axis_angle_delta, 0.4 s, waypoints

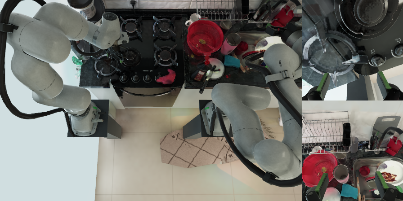R 352 -612 439, 84 0 -55, 0 -100 -1, 90. L 337 234 112, -16 9 -98, -48 -88 -1, 91. Camera -249 9 1227, 27 -1 -96, 0 -100 1

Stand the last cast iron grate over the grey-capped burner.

right gripper: 9.0
left position: -2.3 0.8 -1.3; rotation: -0.37 -0.28 0.88 1.1; gripper: 9.1
